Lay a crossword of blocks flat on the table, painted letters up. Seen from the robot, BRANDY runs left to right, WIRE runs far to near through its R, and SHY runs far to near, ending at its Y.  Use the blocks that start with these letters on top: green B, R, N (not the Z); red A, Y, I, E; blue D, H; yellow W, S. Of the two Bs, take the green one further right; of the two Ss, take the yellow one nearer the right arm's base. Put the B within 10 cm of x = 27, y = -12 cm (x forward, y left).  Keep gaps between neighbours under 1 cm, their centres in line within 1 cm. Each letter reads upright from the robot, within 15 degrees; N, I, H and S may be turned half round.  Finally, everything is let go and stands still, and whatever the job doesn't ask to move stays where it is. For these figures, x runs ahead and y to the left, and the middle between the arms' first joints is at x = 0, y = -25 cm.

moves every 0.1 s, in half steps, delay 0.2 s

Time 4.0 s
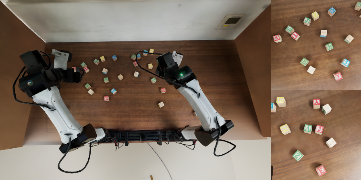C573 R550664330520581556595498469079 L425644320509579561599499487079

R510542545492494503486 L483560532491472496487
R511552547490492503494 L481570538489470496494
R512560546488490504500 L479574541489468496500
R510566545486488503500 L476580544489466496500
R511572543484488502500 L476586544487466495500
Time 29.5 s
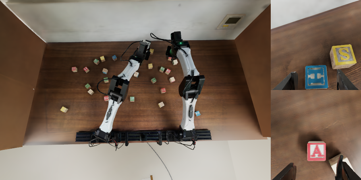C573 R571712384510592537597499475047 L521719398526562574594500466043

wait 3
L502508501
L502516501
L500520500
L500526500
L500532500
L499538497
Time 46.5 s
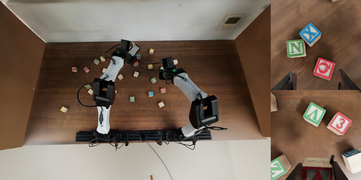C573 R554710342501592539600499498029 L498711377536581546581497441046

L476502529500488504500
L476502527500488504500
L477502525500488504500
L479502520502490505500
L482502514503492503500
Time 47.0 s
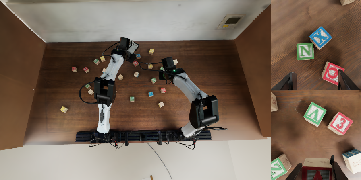C573 R554710342501592539600499498029 L496711381533582546584497446046

L485502511501494503500
L485502511501494503500
L485500511503496503500
L485502511
L488502508
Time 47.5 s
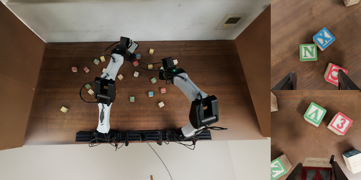C573 R554710342501592539600499498029 L496711381532582547585498447046

L493502508
L498500506
L500496504
L501496503
L501496503
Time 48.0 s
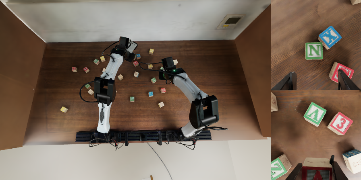C573 R554710342501592539600499498029 L494712382530583547586499448046

hold
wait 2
R500504500 L510512513
R502506501 L520526525
R502508501 L521548530498498499500
R501510503 L518566524
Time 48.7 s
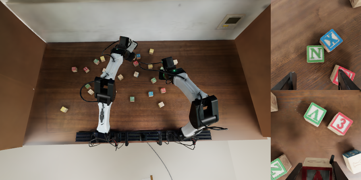C573 R554711342501592539600499498029 L494712385530581550586500448046

R501512503498498499490 L513548511
R502516501 L510522502
R502520501 L511498500
R503522499496496499490 L511490500
R502522501496496499490 L511490500
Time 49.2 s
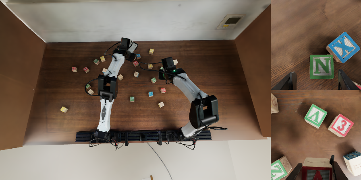C573 R553711343501591540600500499029 L495721388529583548586499450046

R502522501496494499490 L511492498
R502524501496496500490 L511492498
R503524499496496500490 L510496497
R503524499 L505496498
R503524499496496499490 L500496500
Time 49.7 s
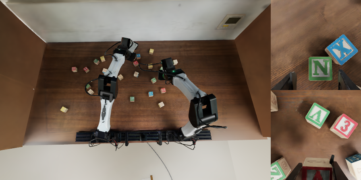C573 R553714343500592540600500501029 L496721388529583548586499450046

R503534499 L498506499
R503542499 L497514501
R504542495 L499520497
R506538496 L497530492
R505532498 L496536488493498502500
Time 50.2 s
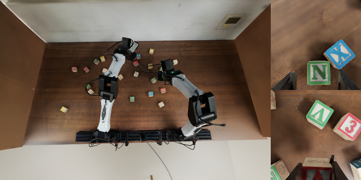C573 R553719343500592540600499502029 L496720390530581551586500450046

R504530500 L495542485492498503500
R506530496 L495546485490500503500
R506528496 L495546485490500503500
R505528498 L497548486490500503500
R504524500 L497548486490500503500
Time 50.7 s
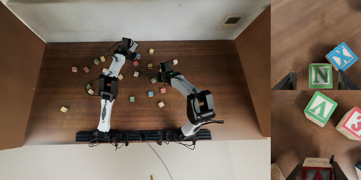C573 R553722343500592540600499502029 L496720390529580552587500450046

R505518498 L497550486490500503500
R505514498 L498546484490500503500
R504510500 L496546483490500503500
R504510500 L496546483490500503500
R505510498 L497546481490502503500
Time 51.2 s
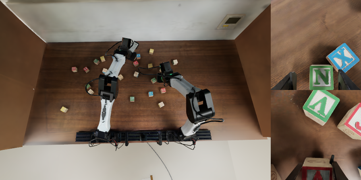C573 R553724343500592540600499502029 L496721391529580552587501450046

R504508500 L497536486491502501500
R503504499 L499522491
L500510496
hold
hold
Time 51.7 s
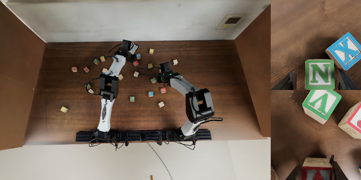C573 R553726343500592539600499503029 L496726389529582549587499450046

hold
hold
hold
hold
hold
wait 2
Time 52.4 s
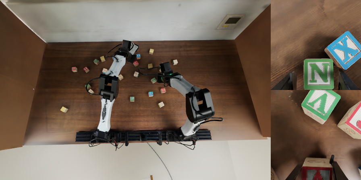C573 R553726343500592539600499503029 L496727388529583548587499450046

hold
R500500500500500500527 L500498500501500503460
R500500500500500500527 L500498500501500503460
R500500500500500500522 L497498501501498503473
L497498501501498503473
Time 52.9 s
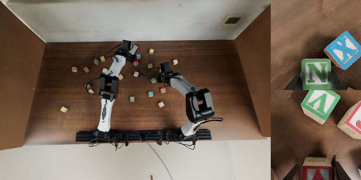C573 R553726343500592539600499503054 L496727388530583548586498450028

L497498501499498502473
hold
R497484514504500501500 L502482516506498500490
R493468529509500504500 L505466530510498497490
R494440528509500504500 L506438528509498499490
R492414527509500504500 L506414524510500497490
R492416514506496502500 L502404511510500497490
R491420505505492504500 L501404503510500497490
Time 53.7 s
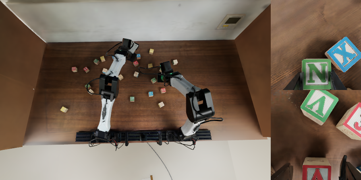C573 R554724343501593536600498503055 L496721390529583548587499450028

R491428484503488503500 L494402487507498498490
R492434467503488503500 L492380482512498496490
R491440451501486503500 L486362469517498496490
R491452434497486503500 L481364454517498496490
R491470424491484501500 L479396444514498497490
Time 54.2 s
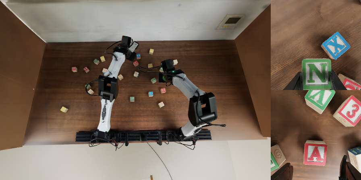C573 R554717338499595532600498507055 L495716385528585545587498450028

R490478421491484501500 L477428439512498496490
R488480422491484501500 L472454433510498497490
R488480422491484501500 L471460431507498498490
R487480450497488501500 L468456434507498498490
R486480475503492503500 L468452438511498498490
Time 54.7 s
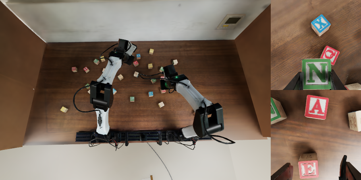C573 R555714322498597522599499514055 L492706371529584547586498450028

R488482491504494501500 L468454438512498496490
R490484494504494501500 L470460434511498498490
R490484494504494501500 L470468434510498497490
R489484496504496501500 L471472437510498497490
R491486494 L471478437510498497490
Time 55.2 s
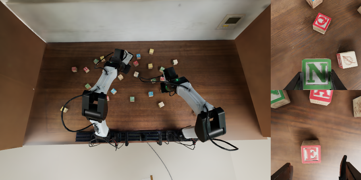C573 R555713318497598521598499517055 L486706353528584546587498451028

R496492499 L471482437510500497490
L472486435510500497490
L472488435510500497490
L477490439508500497490
L481490450509500495490
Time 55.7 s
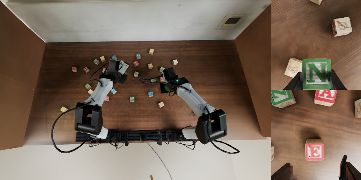C573 R554711318497598522598499519055 L480709339527585546588499452028

L487488463510500495490
L493482480509502495490
L495480485509502495490
L494482487509502495490
L496484483509502495490
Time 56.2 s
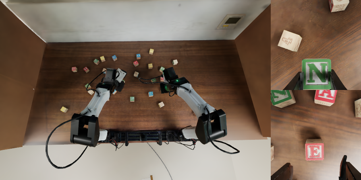C573 R554711317497598522598499519055 L476711328526585546588499452028

L498482489509502495490
L499480491509502495490
L498480493509500493490
L498480493509500493490
L498480493509500495490
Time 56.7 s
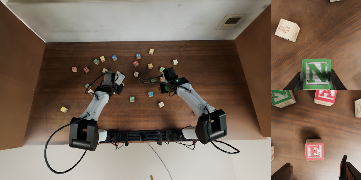C573 R554711317497598522598499519055 L475713324525585546588499452028

L501480498509502495490
L502478505509502495490
L502478507509502495490
L503478508509502495490
L503478508509502495490
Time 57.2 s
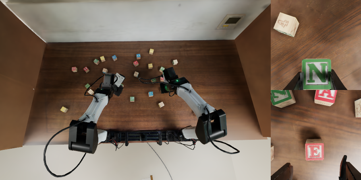C573 R554711317497598522598499519055 L474713322525585546588500453028

L503476508509502493490
L504480506507500494490
L504488501
L504496501
hold
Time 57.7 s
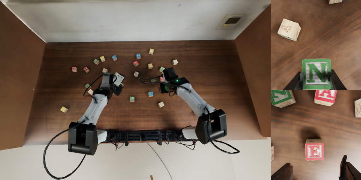C573 R554711317497598522598499519055 L474711323527583549588499452028

hold
hold
R498514499 L499510502
R498526499 L500520504
R499548497 L499536502497500501490
R500566489 L499550497
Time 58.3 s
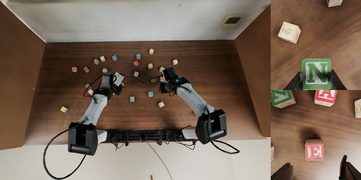C573 R553711319496597524598500519055 L474710324528581551588500452028

R502560484493500497500 L498548493493502502490
R502556484491500496500 L497550490491500501490
R503548488493500497500 L498546495493500502490
R503544488493500497500 L498548495493500502490
R503544486493500497500 L497546492493500502490
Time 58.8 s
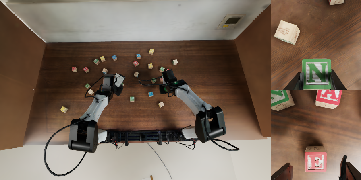C573 R553717319495597525598500519055 L475715324529580552588500452028

R503540488493500497500 L497542492493500502490
R503540488493500497500 L497538492493500502490
R503538488493500497500 L497538492493500502490
R502538490493500497500 L498536495493500502490
R502538490493500497500 L498538495493500502490
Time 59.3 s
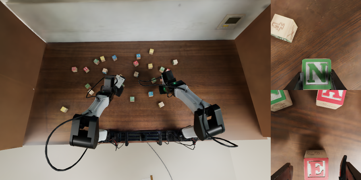C573 R553721319495597525598500519055 L475720324529580552588500452028

R502536490493500497500 L497534492493500502490
R503532488493500497500 L497528492492500503490
R503528486493500497500 L497522492493500502490
R503526486494500498500 L498518495493500502490
R503526486494500498500 L498518495495500502490
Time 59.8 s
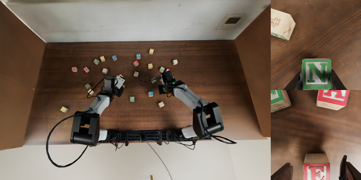C573 R553723320495597525598500519055 L475723324529581552588500452028

R503522488494500498500 L498518495495500502490
R500512494 L497514497
R500504500 L497508497
L498504499
hold
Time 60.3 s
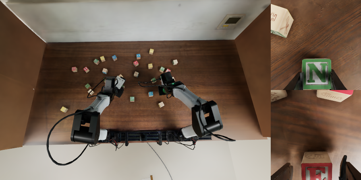C573 R553726318496597522598499519055 L474725324528582550588499452028

hold
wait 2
R500500500500500500460 L498500499499500502527
R500500500500500500460 L498500499499500502527
R500500500500500500466 L498500499500500500522
R500500500500500500472
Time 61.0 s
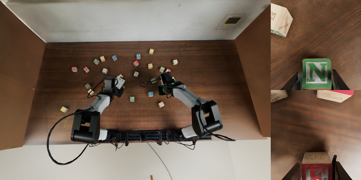C573 R553726318496597522598499519032 L474725323528582550588499452043

R500500500500500500472
R500500500500500500472
R497484514504500501490 L503484514504500500500
R492468527507500503490 L506468528509500499500
R492440527509500504490 L506440528509500499500
R492414527509500504490 L505414526509500499500
R480408522511502504490 L494414532509488499500
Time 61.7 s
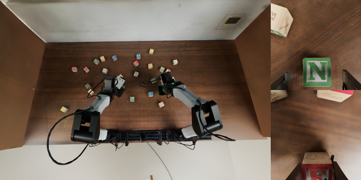C573 R553725318497598521598499519029 L474725324528583548587499452054

R470408522515504506490 L483422543511476500500
R449420510515506506490 L460442547504466501500
R439432497511508504490 L441454548499458502500
R431434490512510503490 L428456558499456502500
R432434493514512503490 L424466558497456501500
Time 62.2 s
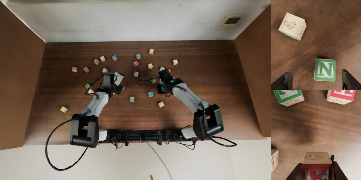C573 R548716316496598519598500519029 L471717326522584549591499460054

R432442493514514503490 L423476554494456500500
R432450493514514503490 L424480552494456500500
R433458491514516503490 L426480553496456500500
R433464489512516503490 L424482552496456500500
R434472487508516501490 L422482551494456500500
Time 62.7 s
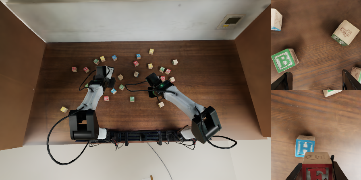C573 R532711309497598520599500517029 L455714335506588547599499488054

R432478486506516500490 L422482551494456500500
R430480486508514501490 L422482551496456500500
R430480486508514501490 L422482551496456500500
R430480486508514501490 L422484551496456499500
R430482487507516503490 L420484550496456499500
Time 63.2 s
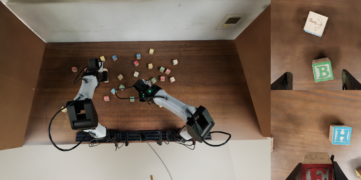C573 R517711302498598521599499513029 L440714343496592539599499513054

R430484486507516503490 L421484548494456498500
R429486485507514503490 L421484548494456498500
R427486484507514503490 L420484550496456499500
R427486484507514503490 L421486548496456499500
R450484496507512503490 L424488545498458499500
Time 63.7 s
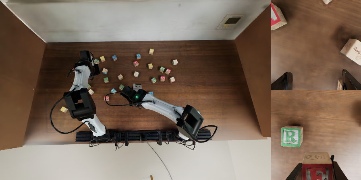C573 R503712295500598520600498508029 L425714351489595529592499538054

R474482507507510503490 L434488543500462500500
R490478515508508501490 L446488535500466500500
R493478519510504502490 L464488527502476501500
R491480518510502502490 L470488522502480501500
R492480516508502501490 L471488519499482502500
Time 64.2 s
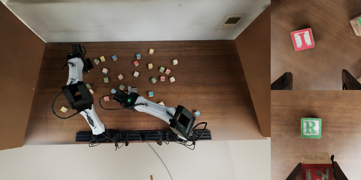C573 R498713292501598520600498504029 L413713357485596522583500556054

R492482514506502502490 L470490521501482503500
R496490509 L471492519501484503500
R500496504 L473492515501484503500
R502498501 L474492516501484503500
L474492516501484503500
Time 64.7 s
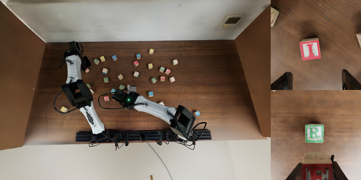C573 R497710294500597523600499503029 L410713359484597519579500562054

L477494515502486501500
L482494512502490501500
L486494508501492503500
L491492507501494503500
L493492506501494503500
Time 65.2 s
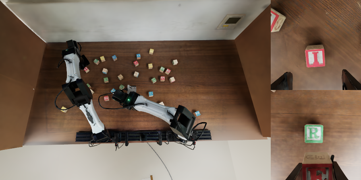C573 R497710294500597523600499503029 L407713361484597518575501566054

L493494508503494503500
L493494506503494503500
L495496507
L496496505
L499498504
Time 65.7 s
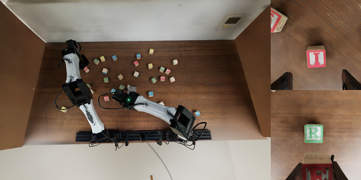C573 R497710294500597523600499503029 L406713361483597518574501567054

hold
hold
hold
R496510494 L501514503
R492520488 L499526502
R496534483 L500548494496498499500
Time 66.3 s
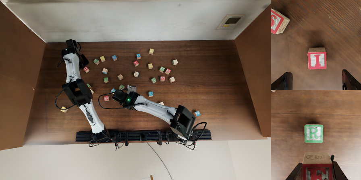C573 R497710294500597523600499503029 L406712362482597518573501568054

R497550480 L502568484493498497500
R508566480498500495490 L504566484493498497500
R515572482495500490490 L505558483493498497500
R517562485495500490490 L504542484493500497500
R517554489497500492490 L503536486493500497500
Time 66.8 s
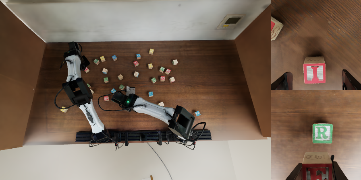C573 R494714293497597525600502503029 L405719363481596521573500569054

R516548493498500493490 L503532488494500498500
R518548492497500492490 L503534488494500498500
R520544493497500490490 L503532486493500497500
R521542495497500490490 L503532488493500497500
R519540501497500492490 L501530492494500498500
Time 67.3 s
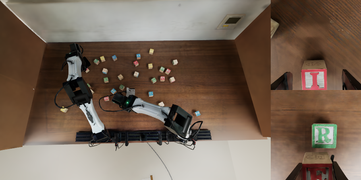C573 R494720293498597525600502502029 L405723363481596520572500569054

R520538499497500492490 L501524492
R522534500497500492490 L501518492
R522530504497500492490 L502514490
R522528504497500492490 L502516490
R522528500497498492490 L502516490
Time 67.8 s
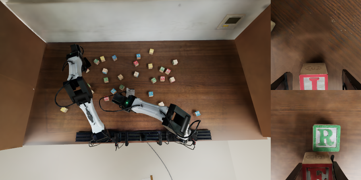C573 R493722294498597525600502502029 L405725363481596519572500569054

R518526498497498492490 L502514490
R519524497497498492490 L501510492
R519524497497498492490 L500506494
R516524498498498493490 L499504497
R516522498498498495490
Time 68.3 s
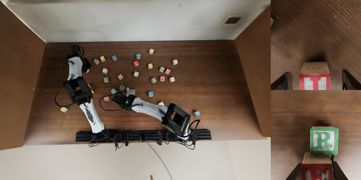C573 R494723294499597524600501502029 L405727362482597518572501569054

R513516499
R509506499
hold
hold
hold
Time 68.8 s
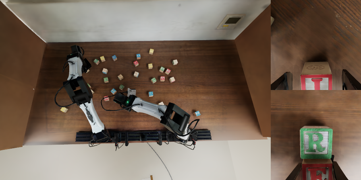C573 R496725294501597523600498503029 L405727362482597518572501569054

hold
R498498499500500500527 L502498501500500500460
R498498499500500500527 L502498501500500500460
R498498499500500500522 L500498500500500500467
L502500501500500500472
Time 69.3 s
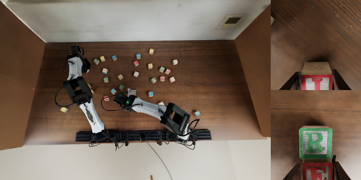C573 R496726294501597523600498503054 L405727362482597518572501569029

L502498501500500500472
L502500501500500500472
R489482506503500503500 L496484509502500501490
R480466514504500506500 L493468519506500502490
R477438515504500506500 L494438521506500502490
R477414515505500509500 L495414519507500503490
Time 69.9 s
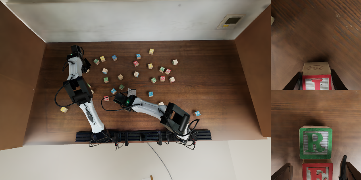C573 R496725294501597523600498503055 L405727362482597517572501569029

R488422519505486509508 L501398513509502504490
R499434525506472511508 L510396506509504504490
R499446523505474510500 L511420504507504503490
R521458528504468506500 L519412501512506503490
R539470532500460504500 L528400494512508503490
